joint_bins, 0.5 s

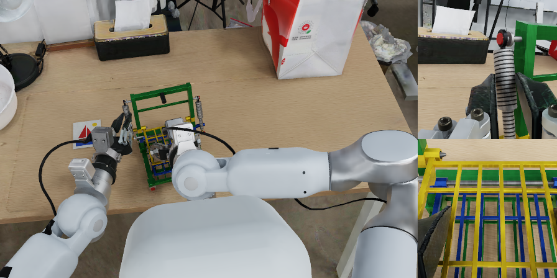R joints 24 63 -70 103 117 -4 68, 623 19 103, 79 13 -60, 16 -99 0, 71. L joints 34 -47 12 -103 -61 1 -22, 670 123 157, 95 -32 -4, -31 -93 22, 15. Camera -122 22 1037, 62 -8 -78, -13 -99 0

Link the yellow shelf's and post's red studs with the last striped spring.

128 128 128 128 128 128 128 79 125 130 130 128 129 132 131 0
